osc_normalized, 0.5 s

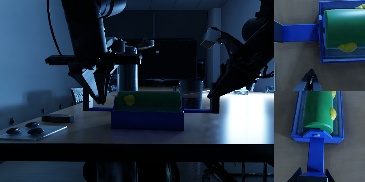R 430 -143 70, 6 70 -72, 99 -10 -2, 28. L 387 84 63, 43 -8 -90, -20 -98 -1, 6. Camera -48 -3 92, 100 4 -4, 4 -100 0

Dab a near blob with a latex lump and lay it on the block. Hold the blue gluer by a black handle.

[0.000, 0.000, 0.000, 0.000, 0.000, 0.000, 1.00, 0.172, 0.382, -0.022, -0.012, -0.023, -0.103, 1.00]
